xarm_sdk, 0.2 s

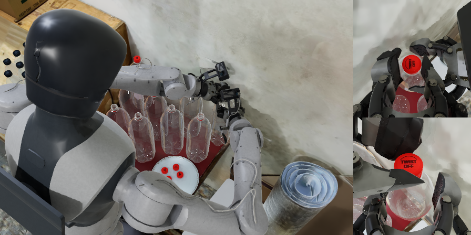R 577 -180 280, 68 65 -34, 70 -72 0, 73. L 576 -178 329, 61 -61 -50, -71 -71 0, 29. Camera -210 -459 1356, 47 31 -82, 55 -83 0
right.set_servo_cartesian([576.6, -180.1, 280.4, 179.2, -70.1, 44.9])
right.set_gripper_position(516)
left.set_servo_cartesian([575.6, -177.6, 329.5, -180.0, -60.1, -45.2])
left.set_gripper_position(203)

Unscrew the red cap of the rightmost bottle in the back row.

right.set_servo_cartesian([577.0, -182.1, 279.1, 179.3, -69.9, 44.6])
right.set_gripper_position(413)
left.set_servo_cartesian([571.1, -180.6, 328.4, -180.1, -60.1, -37.0])
left.set_gripper_position(0)
